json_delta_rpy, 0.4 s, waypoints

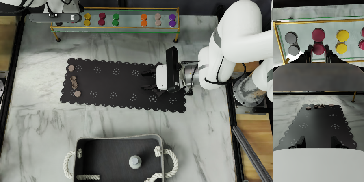R 40 -103 40, 1 94 -34, 100 -1 0, 51. L 285 196 115, 1 -1 -100, -4 -100 1, 27. Camera -340 -81 978, 34 1 -94, 1 -100 -1

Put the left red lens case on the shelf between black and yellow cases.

{"right": {"rotation": {"roll": 0.0, "pitch": 0.0, "yaw": -0.1}}, "left": {"position": {"x": -1.4, "y": 1.7, "z": -14.5}, "rotation": {"roll": 0.4, "pitch": 0.2, "yaw": 0.0}, "grip": 0.24}}
